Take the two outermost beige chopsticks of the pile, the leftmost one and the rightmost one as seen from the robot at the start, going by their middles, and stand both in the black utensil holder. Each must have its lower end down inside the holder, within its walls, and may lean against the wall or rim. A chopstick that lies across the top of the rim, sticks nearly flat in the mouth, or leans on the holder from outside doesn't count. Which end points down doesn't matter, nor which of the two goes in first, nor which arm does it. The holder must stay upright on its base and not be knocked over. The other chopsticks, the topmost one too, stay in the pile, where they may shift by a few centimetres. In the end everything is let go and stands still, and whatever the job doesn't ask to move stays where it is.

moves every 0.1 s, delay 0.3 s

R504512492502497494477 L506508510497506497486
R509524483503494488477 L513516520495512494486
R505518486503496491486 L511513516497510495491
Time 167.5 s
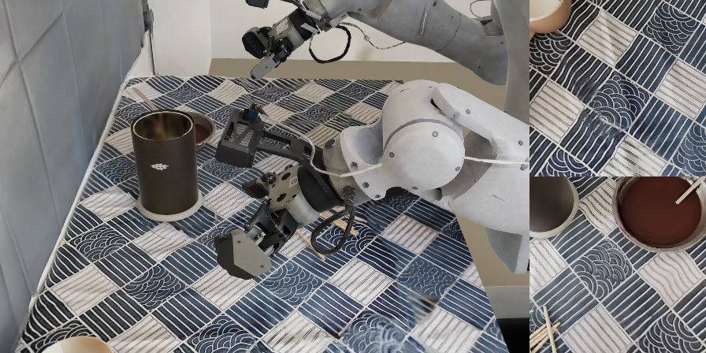C535 R491616505420559490489501599121e614610514 L489613385422561513515498599121e612606374

R505517486503496491475 L510514516496510495484
R508524482504494487477 L513518521494513493485
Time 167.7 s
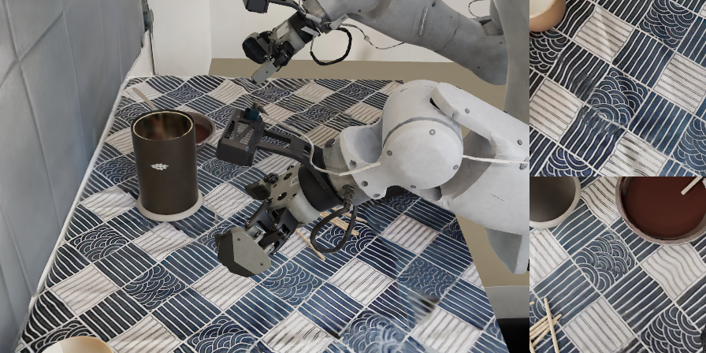C535 R492620503424564489486501599106e613610514 L491615388424563516521500598113e612606373

R505517487503495491486 L510513517496509495491
R504517487503495491475 L509512516496509495484
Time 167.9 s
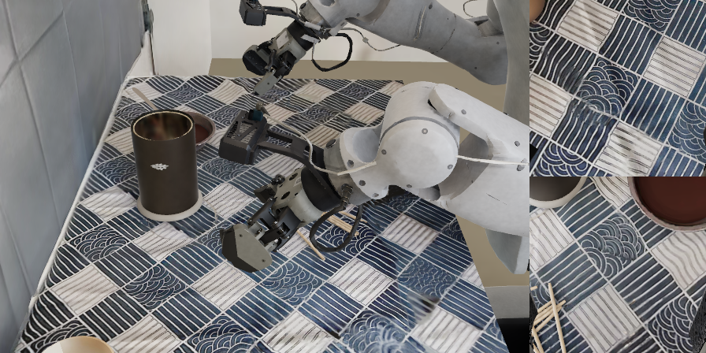C535 R494624500429569488483500599094e611610514 L493618391428566520528502596105e612605371

R508525483504494487477e483498507 L513517521495513493485
R505517486502496491486e487498509 L509512516496510495491e494498487
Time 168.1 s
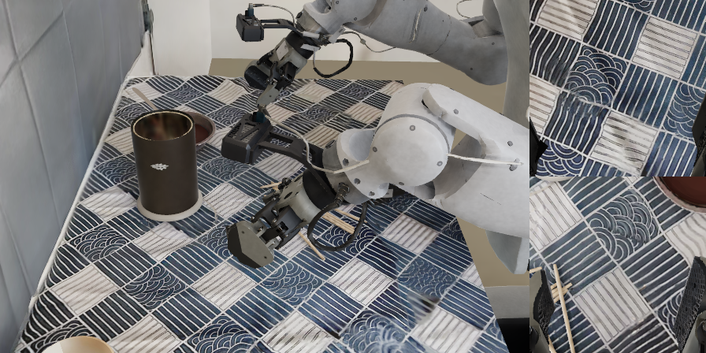C535 R495628497436575487479499598077e608610514 L496622395433570523536504593094e611605370

R504517487503496492476 L509511515496509496484e493497486
R508525484504494489477 L513516520494513494485
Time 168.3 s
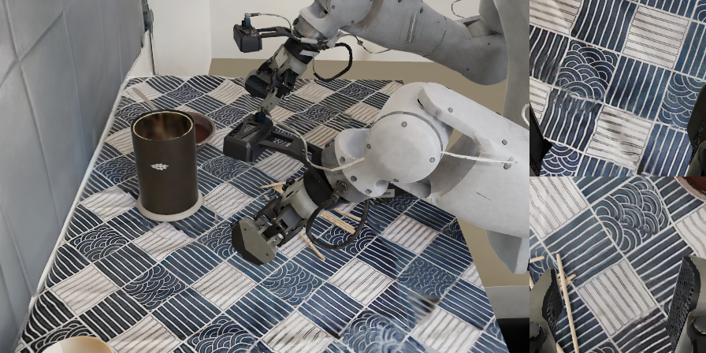C535 R497633494442581487476498597061e606610515 L498624399437574526543505590085e610605369

R506519485502495491486 L511513517496510495491
R504519486502497493487e488498504 L509511515497509496484
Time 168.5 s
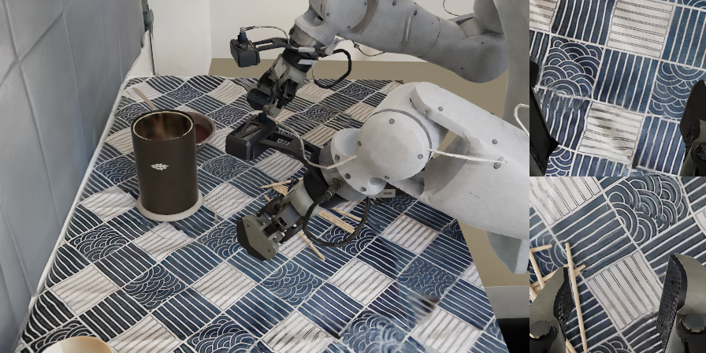C535 R498636491448584487473498596050e603610516 L500627402442576528549506587077e608605366

R506526484502496492489e488498505 L511514517495511494485
R507526487503496492493 L510513516496510495491e485496487
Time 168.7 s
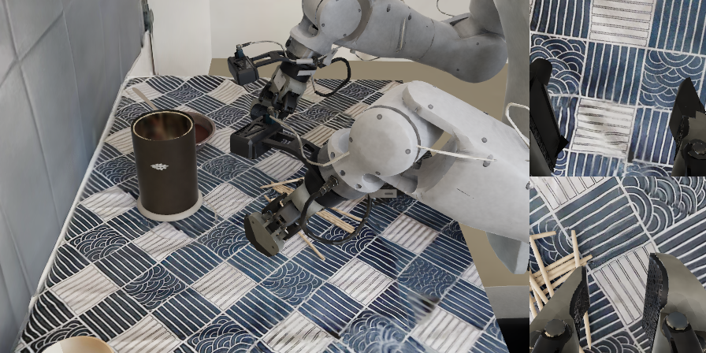C535 R500641488455589487469498595033e600610516 L502630406448580530557507582066e607604365

R506526488502497494500 L509511516496510496484e485495485
R506529486501497494500 L510514515495511495485
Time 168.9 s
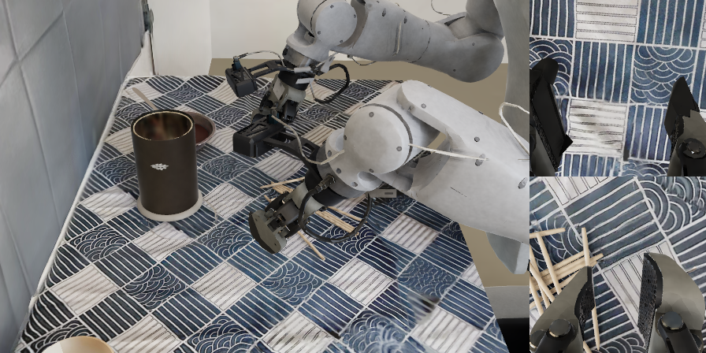C535 R501646485460591487467499594025e598609516 L505633409453582531562507578057e605604364

R508531485502497494500e493499499 L511514518496511495491
R503517491501498497500e493498504 L512517520495511494484
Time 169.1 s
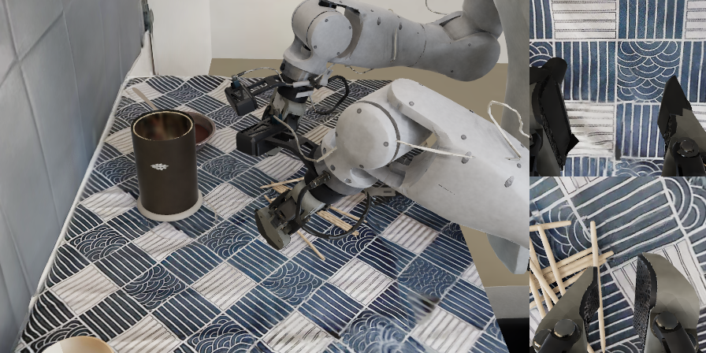C535 R502651483465593488464499593021e597609516 L507635412458585532568506573049e602603362

R501505498 L515520524495513493485e477495494
R498499502 L510514518497509495491e479493488
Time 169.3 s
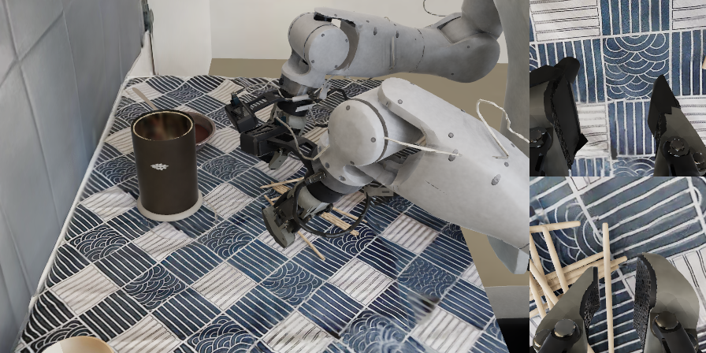C535 R504657480470595488463500593021e596609515 L509638416463587532574506567039e600603361

L509516514496507497500
L511521519496508497500
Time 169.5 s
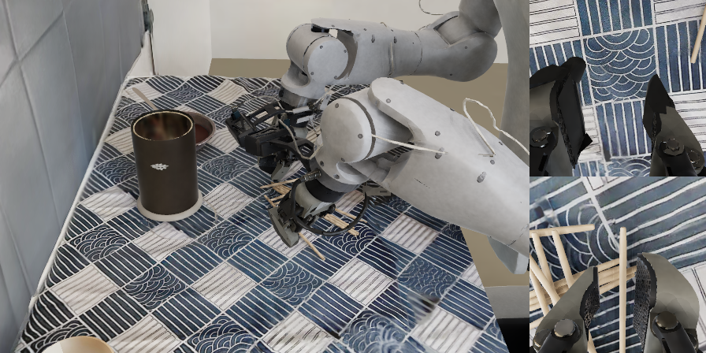C535 R505660478472595488461500592021e595609516 L512642420470590532579505561029e597603361

Re495497510 L513523521497509496500
Re495497512 L507512512498505498500e487495495
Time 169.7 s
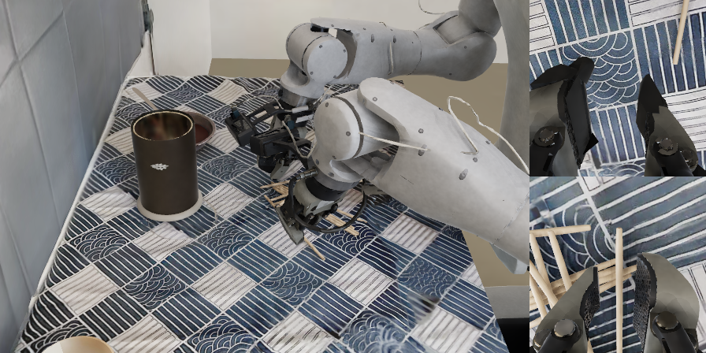C535 R504660479471595488461500592021e594609516 L514645423475592531583504556024e593602359

R499500503 L505510509499503499500e486494492
L505512508498504499500
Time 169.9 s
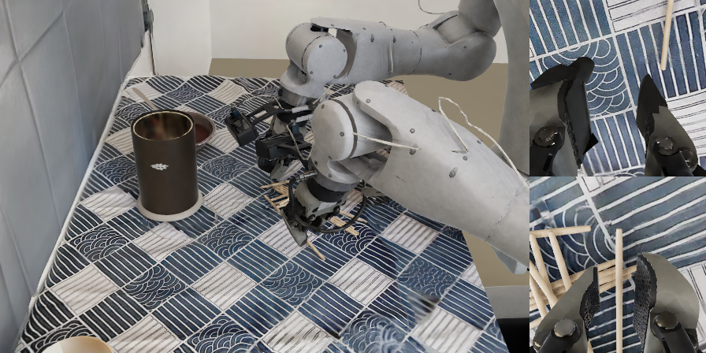C535 R504660478472595488461500592021e594609517 L516650427479593530586503551024e591602360

L507513510498503498500
L505510509499503499500
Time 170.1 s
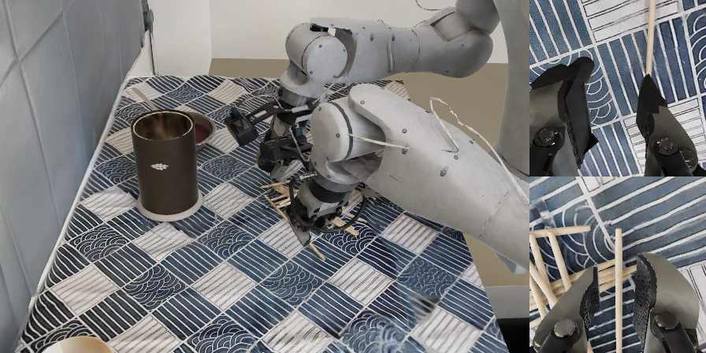C535 R504660479471595488461500592021e593608518 L518652430481594530588502548024e589601360

Re494496513 L504508507499503499500e490496497
Re493495514 L503507505e488495494
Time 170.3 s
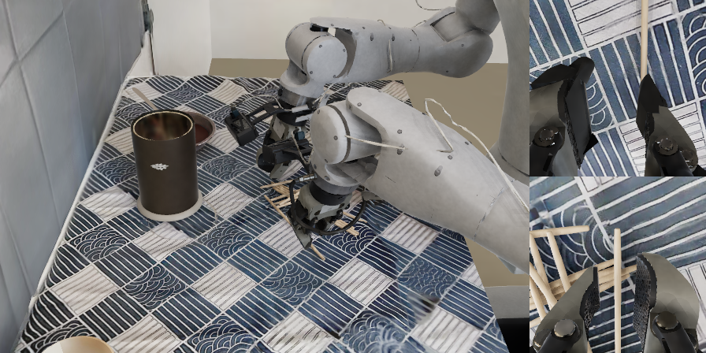C535 R504660479471595488461500592021e593608518 L519655431483594529589502546024e588601360

R499500503 L501505503499502499500
L502505504
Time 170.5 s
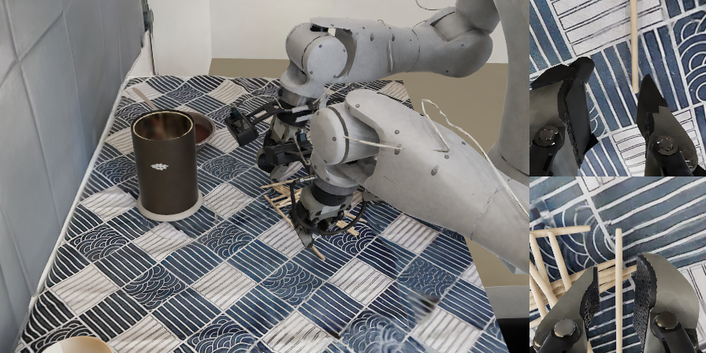C535 R504660478472595488461500592021e593608519 L520657433485595529590501544024e587601361

L502505504
Re494495511 L503505505499502500500
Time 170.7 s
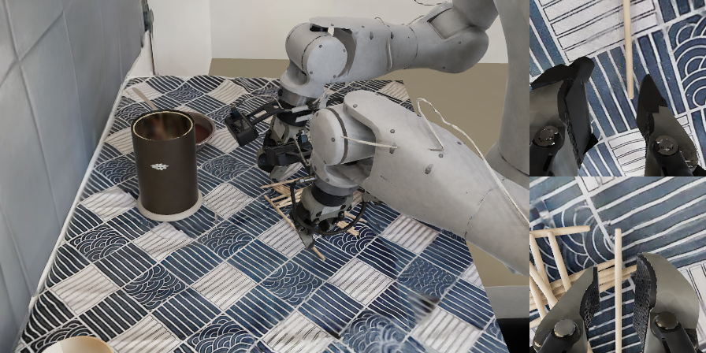C535 R504660479471595488461500592021e592607521 L521658434486595528590501543024e585600360

Re493494513 L502504503e491495496
R500500503 L501502502e491495494
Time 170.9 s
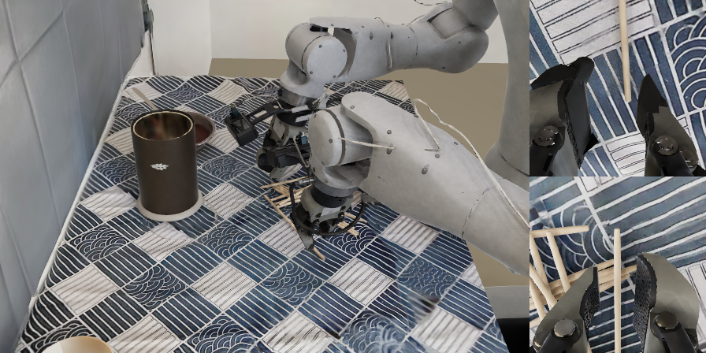C535 R504660479471595488461500592021e592607522 L521659435486595528590500543024e584600360

L498500499
L500500500
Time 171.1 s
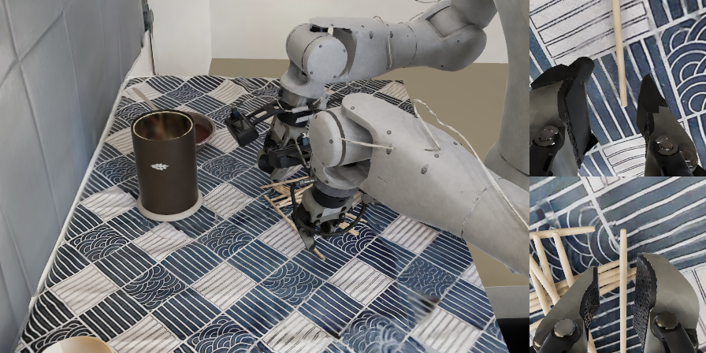C535 R504660478471595488461500592021e591606523 L522660436487595528591500542024e583600360

hold
hold
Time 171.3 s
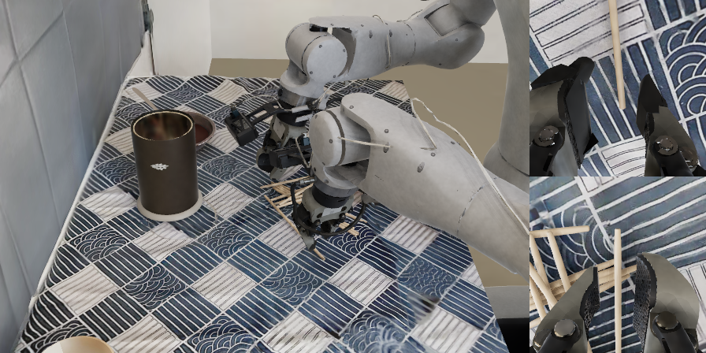C535 R504660479471595488461500592021e591606524 L522660436487595528591501541024e582599359

hold
hold
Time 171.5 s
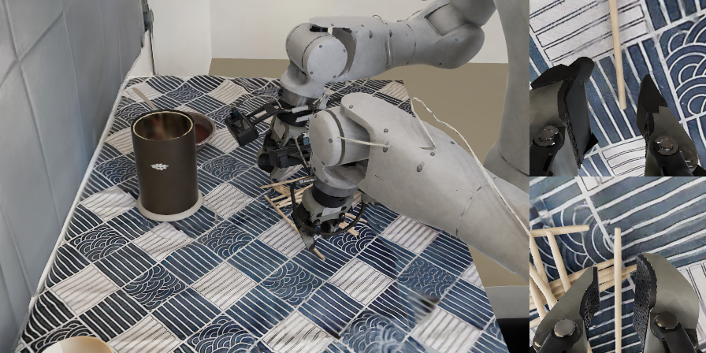C535 R504660479471595488461500592021e591606524 L522660436487595527591501541024e582599359

hold
hold
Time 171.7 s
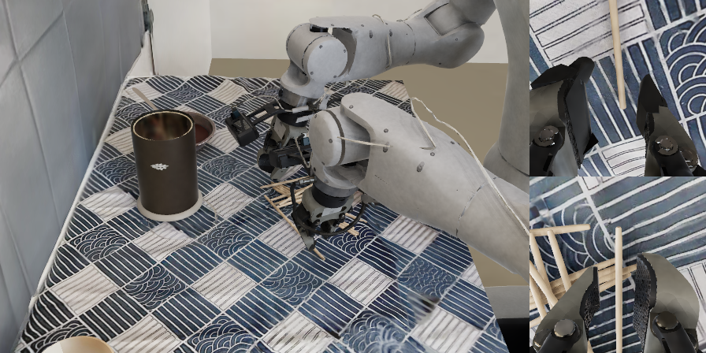C535 R505660479472595488461500592021e591606525 L522660436487595527591501541024e582599359

R499503500 L500503500
R498507500 L500507501
R499508500 L500509501
R500509499 L501509502500500499500
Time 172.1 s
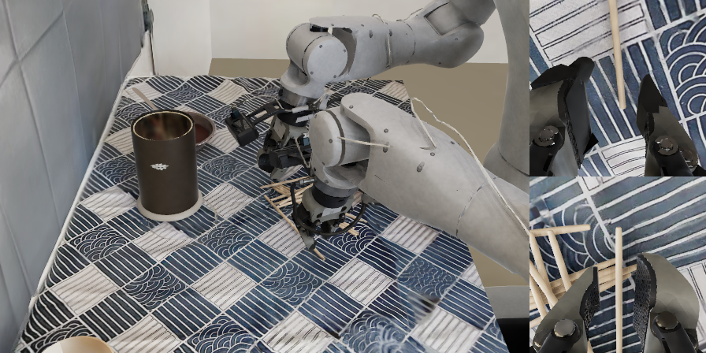C535 R504660479471595488461500592021e591606525 L522660436487595528591501541024e582599359

R499510499500501500500e495497505 L501510502e494497498
R499510500e494496507 L501509501e494497497
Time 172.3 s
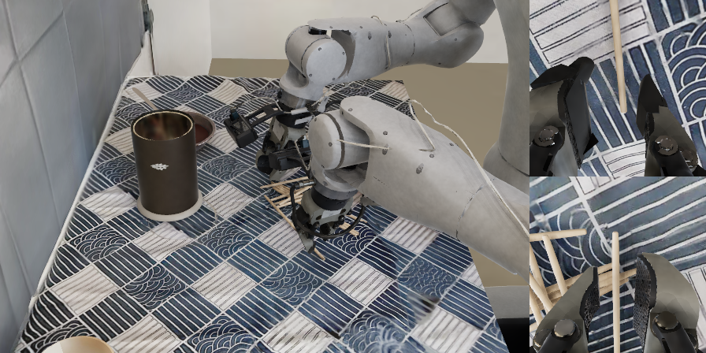C535 R504662479471595488462500592021e590606525 L522662436487595528591501541024e582599359

R499507503 L499506499
R499505501 L499504501
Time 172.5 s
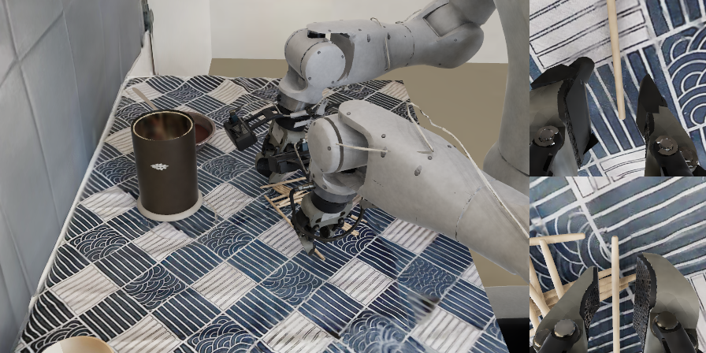C535 R504663478471595488462500592021e590606525 L522663437487595528591500542024e581599359

R499504500 L499504501
R499504499 L499504502
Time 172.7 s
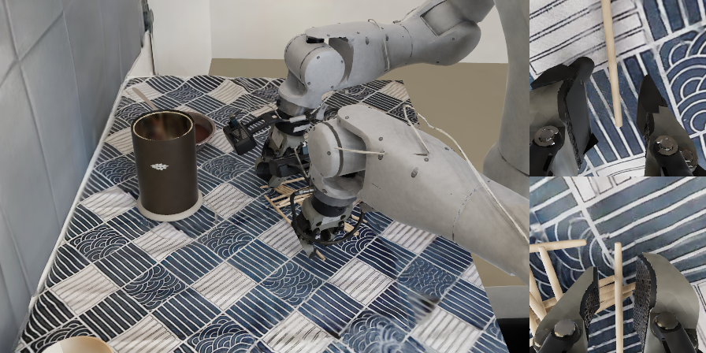C535 R503665478471595488462500593021e589605526 L522665437488595528591500541024e580598359

R499504499 L499504501
R500505499 L499503502
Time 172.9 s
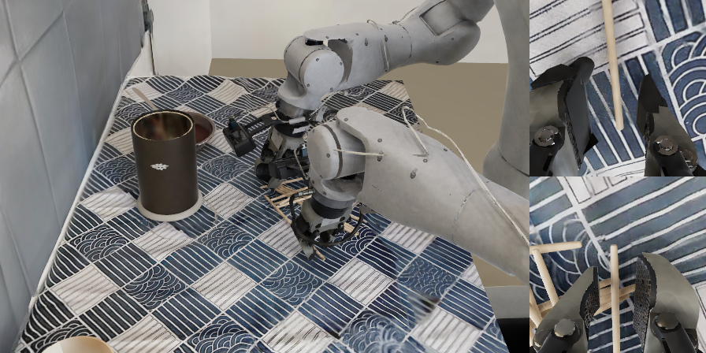C535 R503666479471595489462500593021e589605526 L522666437488595528591500541024e580598359

R501505499 L499504500
R502505499 L500505500
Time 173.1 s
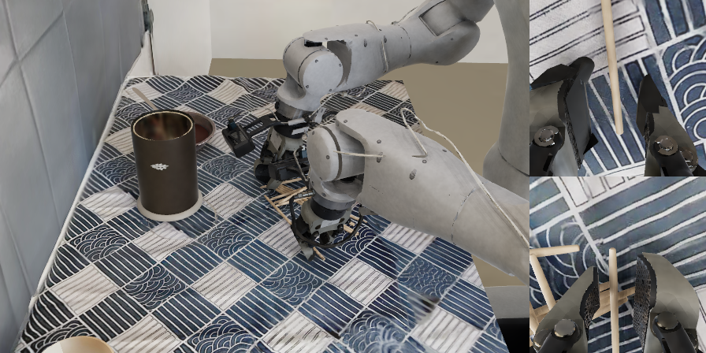C535 R503666479471595489463500593021e589605526 L522667437487595528591500542024e580598359

R502505500 L501505499
R503505500 L502505498
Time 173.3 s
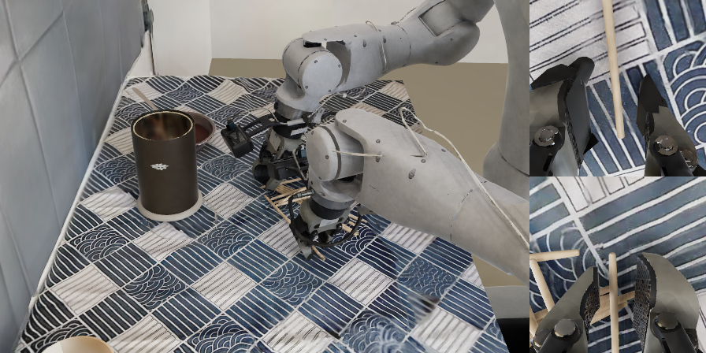C535 R502666479470595488463500593021e589605526 L521667438487595528591500542024e580598360

R504504500500500498479 L503505497499500499477
R504504500500500498479 L503504497499500499476
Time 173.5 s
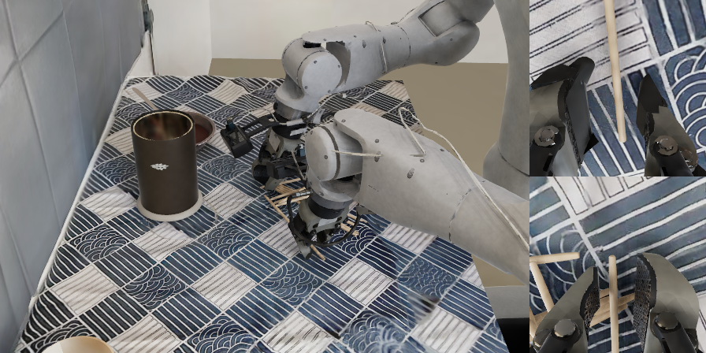C535 R502667478470595488463500593021e588605526 L521667438487595529591500541024e580598360

R504505499500499498490 L504504497499500499488
R504504499 L503503498
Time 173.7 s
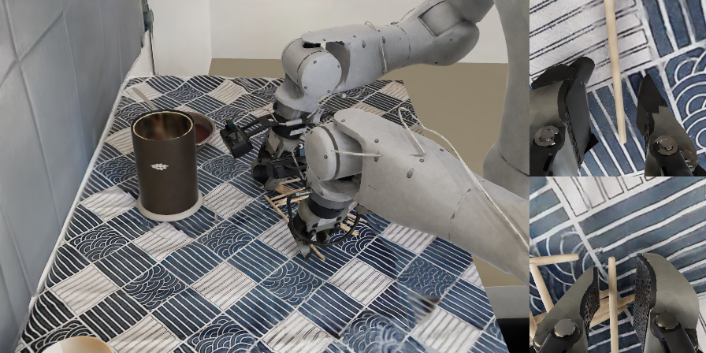C535 R502666479470595488463499593015e588605526 L521667438487595529591500542018e580598360

R504504499 L503503498
R504504499 L503503498
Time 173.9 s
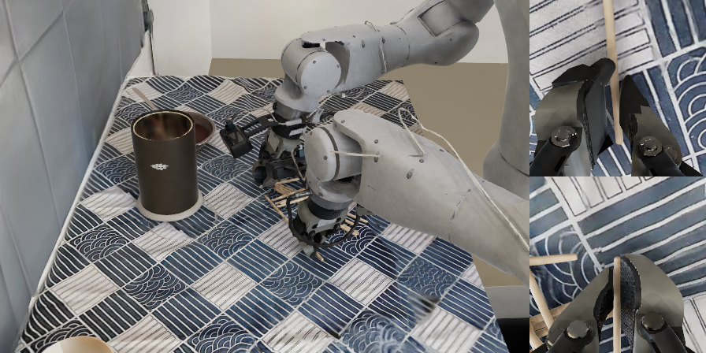C535 R502667479470595488462500593003e588605526 L520667438487595529591500542003e580598360

R504504499 L503503498
R504505499 L503504498
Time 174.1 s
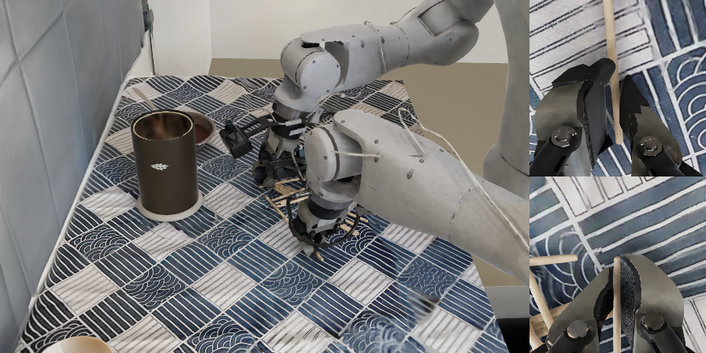C535 R502667479470595488462500593003e588605526 L520667438487595529591500542003e580598360

R504505499 L503504498
R504505499 L503504498
R500500500500500500497 L500500500500500500499
hold
L500499500
L500499499
L500499499
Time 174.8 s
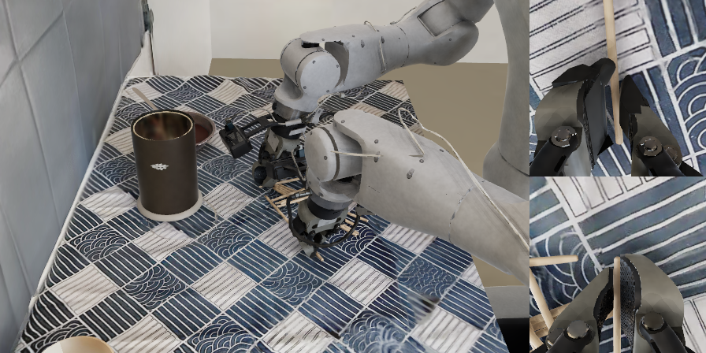C535 R501667479470595488462500593003e588605526 L520667438487595529591500542003e580598360

hold
hold
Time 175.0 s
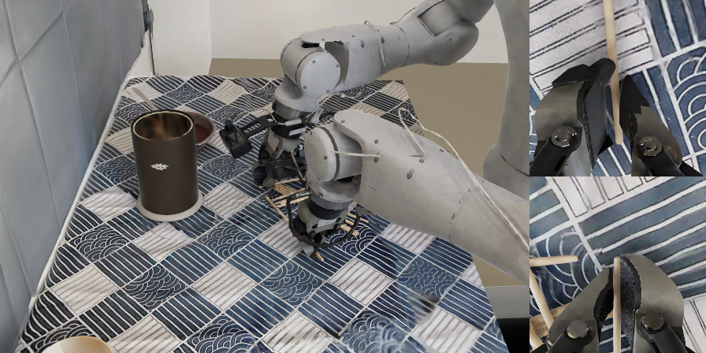C535 R501667479470595488462500593003e588605526 L521667438487595528591500542003e580598360

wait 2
R494487498497500507497 L505493488496500498499
R488474495494500514497 L511487475493500497499
R487467496494500516497 L509483473492501498499
R488467497494500515497 L508482475492502499499
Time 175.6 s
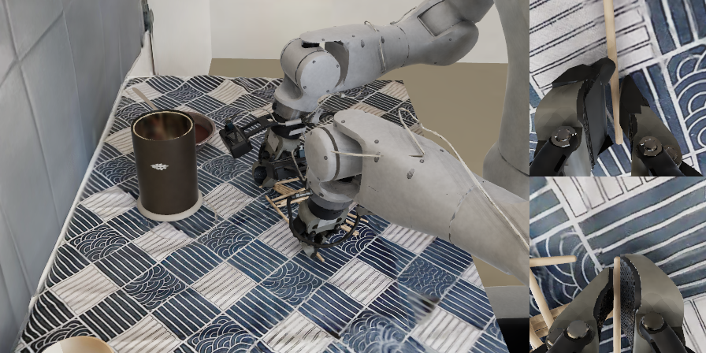C535 R501666478469594487462500592003e589605526 L521667437488595527591500542003e580598359

R484464496494500515497 L498475487494507503499e484486485
R481462496494501514497 L490470495494512507499e475482486
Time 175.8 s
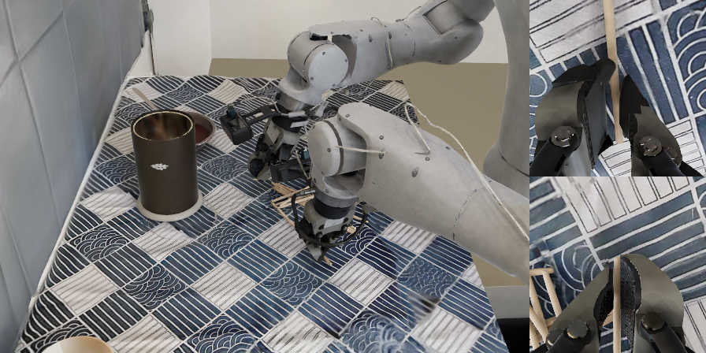C535 R498660477459589483462500592003e592605528 L524664431490597521591500541003e580597357

R478457495494501513497 L485467499494515510499
R475454495495500513497 L485466502494516510499
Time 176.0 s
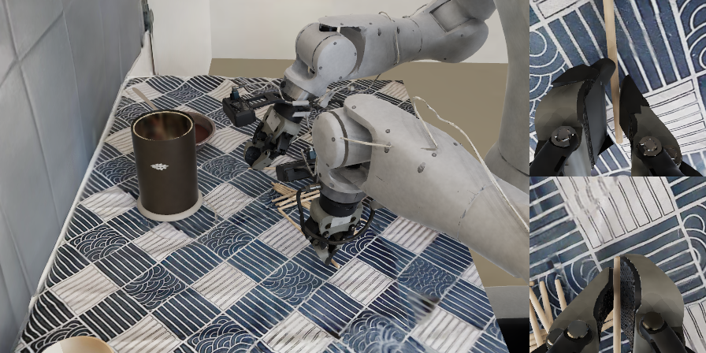C535 R495653475449583479462500592003e594605529 L526660426491598516592502539003e579596354

R472452494495500513497 L484466503494516510499e473479494
R471451493495500513497 L484466504495516510499e470475493
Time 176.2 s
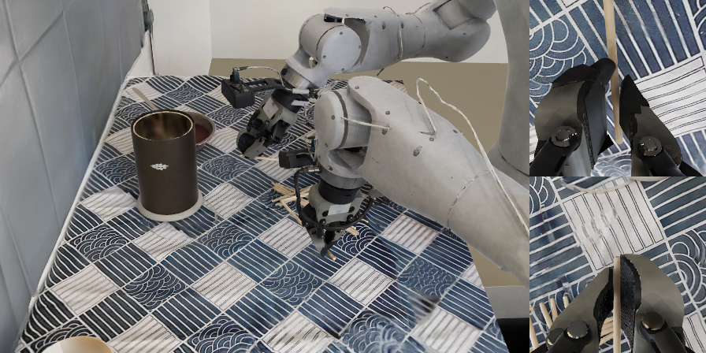C535 R491645474441577476462500592003e595605530 L523654425487598513595508529003e574592352

R472450492494500513497 L483465502494517510499
R472450493494500513497 L484465502494517510499
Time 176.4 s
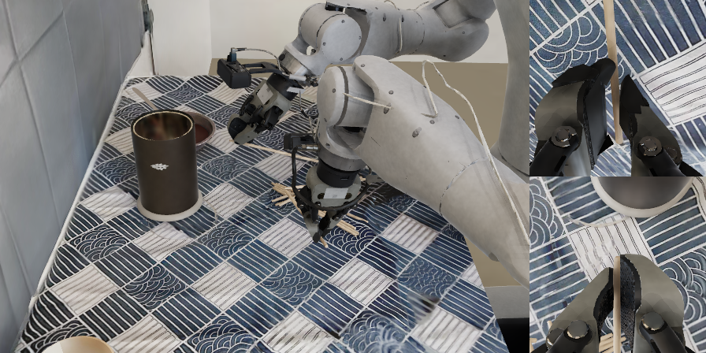C535 R486636473435571473462500592003e594605530 L521647426482598510597516518003e570589351

R470451493495500513497 L484465502494516510499e472467493
R469451492495500512497 L484466502494516510499e473465494
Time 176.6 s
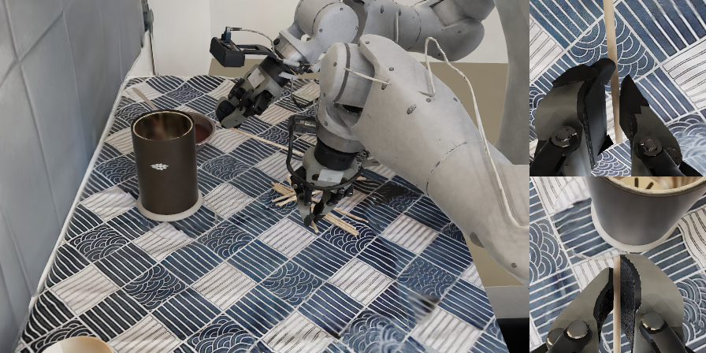C535 R480627472429564471462500592003e592604529 L518641426477597508597523505003e564584349

R469452492495500512497 L483465502494516510499
R468452492495501512497 L484465502494516510499
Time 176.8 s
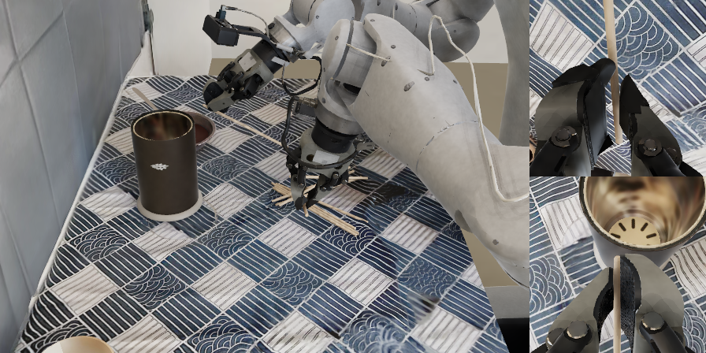C535 R475617470423556468462500592003e589604528 L515634427472596507595529493003e559579348

R468453493495501512497 L485466503494516510499
R468452492495500512497 L485466503494516510499e484466495
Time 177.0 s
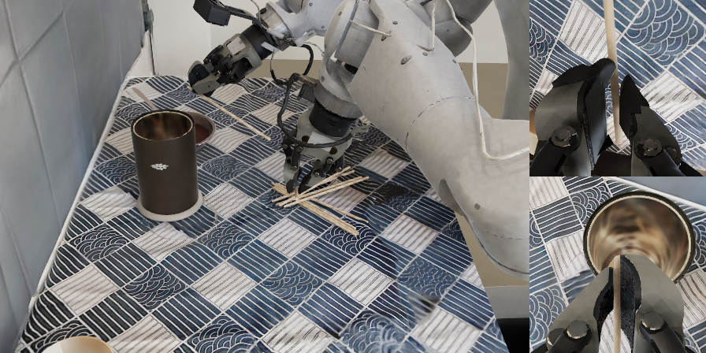C535 R469608469419548466462500592003e585604526 L512627427466594507592535480003e555573347

R469453493495500512497e478494483 L485466502495516510499e486464494
R469453493495500512497e478493482 L484465501494516510499
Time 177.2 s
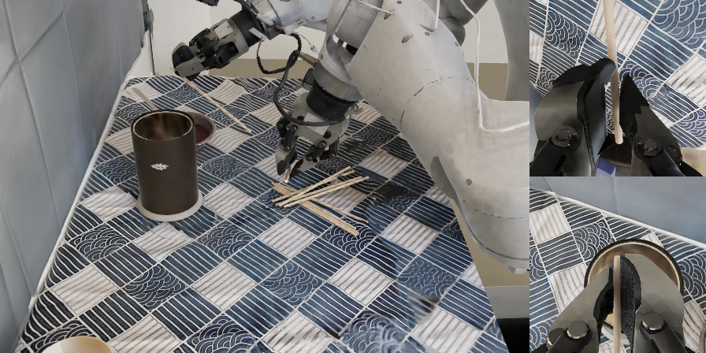C535 R463599467415540465462500593003e581603524 L509620427461592507586540468003e552568347

R481471495496500507497 L491478501496509506499
R493488499 L497492502500502502499
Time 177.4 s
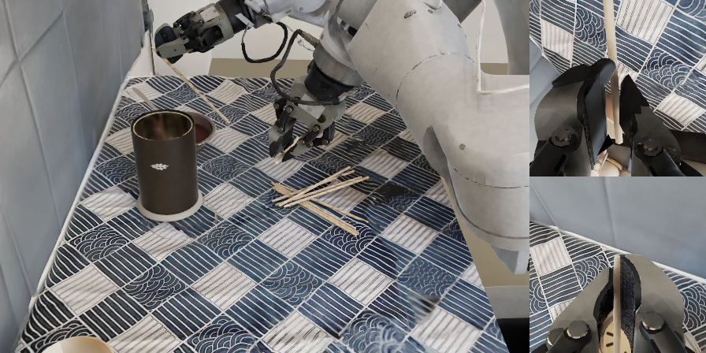C535 R456590465412532464462500592003e576601522 L506614428455589508579543456003e549562346

R499498500
R500497501
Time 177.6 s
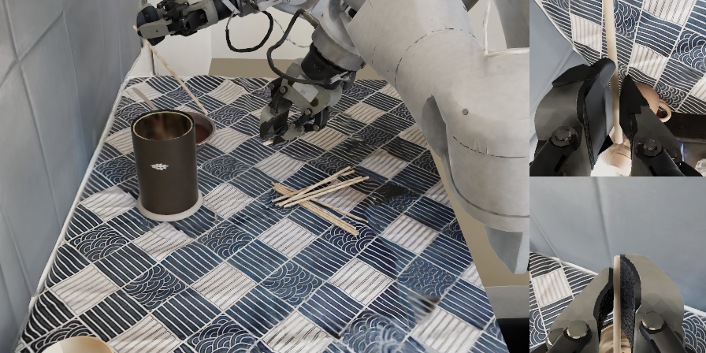C535 R451582464410524463462500592003e573600519 L503608428451587509571546447003e547557345

R500497500
R500498500
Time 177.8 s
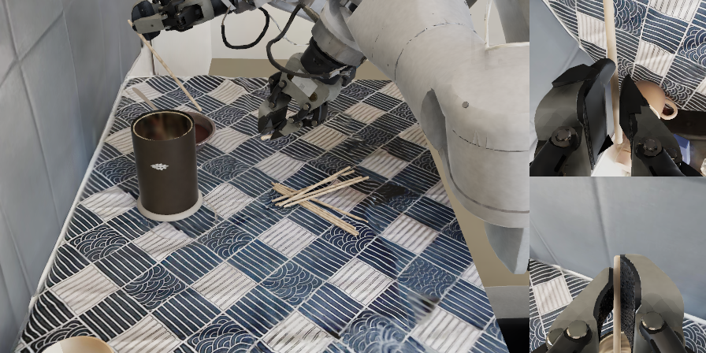C535 R450581464410523463462500592003e572600518 L503607428450586510570547446003e547556345

R500498500
hold
R489492498498501508497 L496493501497507504499
R478487496495501514497 L491486502495514508499
R483511496496500510497 L490483501494516509499e498477492
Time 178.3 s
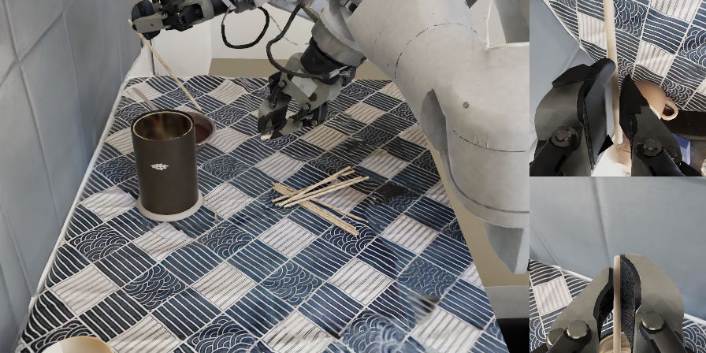C535 R450581464410523463462500592003e572600518 L503607428450586510570547446002e547556344

R491530498498500506497 L490483500494515509499e498473491
R500543499 L489484499494513508499
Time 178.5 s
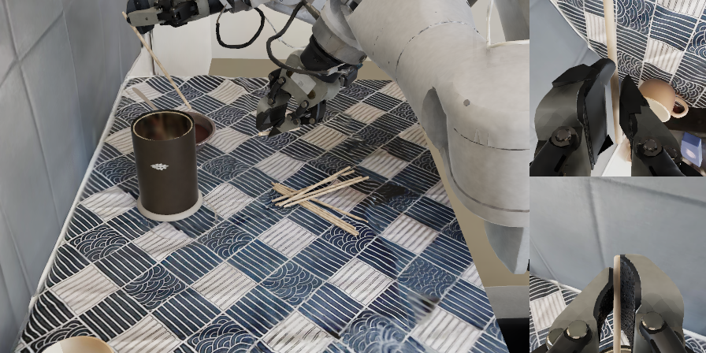C535 R447578464408514463463500593003e571600517 L502605429448584511564548440002e547555344

R504545500 L492488499495511506499
R505543500 L493489500496510506499
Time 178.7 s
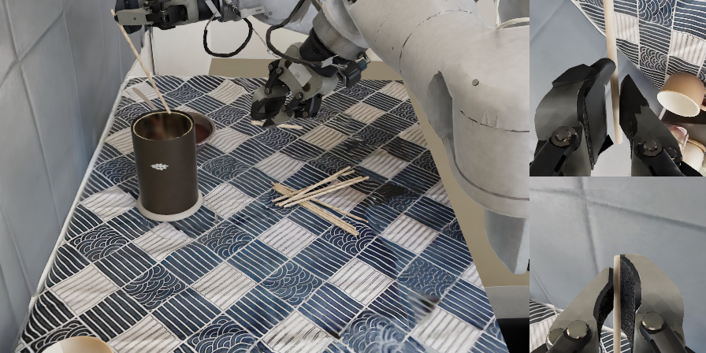C535 R444579463407505463463499593003e572600516 L500602429444582515554549431002e547551342

R504531500 L496493500498506504499e499479496
R504531501 L495492500498506504499e499474496
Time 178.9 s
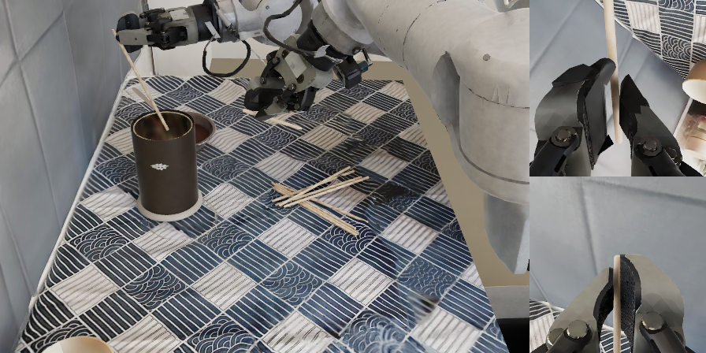C535 R444586463407504463463499593003e574602515 L498599429441579517544549425002e547548341

R504534501 L492488499495510506499
R505542501 L492488499495510506499
